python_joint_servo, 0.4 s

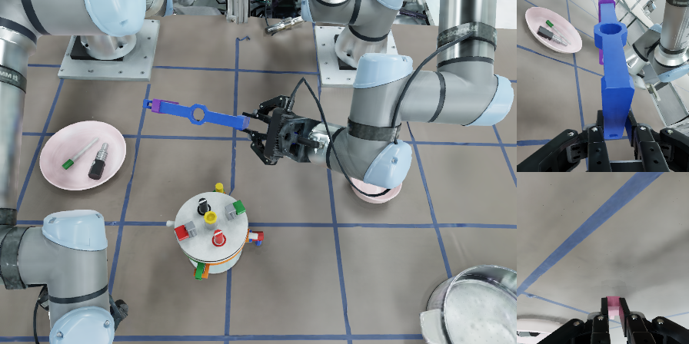R joints 93 -34 54 -75 -115 -35, 663 -322 33, -50 -45 -74, 70 -71 -5, 15. L joints -93 -113 -96 -112 44 -257, 411 29 197, -57 -70 -44, -74 19 65, 27. Camera 876 14 801, -50 5 -86, 1 100 5
right.servo_j([1.619, -0.598, 0.937, -1.317, -2.014, -0.619])
right.gripper.move(0.015)
left.servo_j([-1.617, -1.967, -1.678, -1.952, 0.771, -4.480])
left.gripper.move(0.027)

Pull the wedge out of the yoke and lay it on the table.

right.servo_j([1.623, -0.597, 0.942, -1.329, -2.019, -0.618])
right.gripper.move(0.000)
left.gripper.move(0.000)
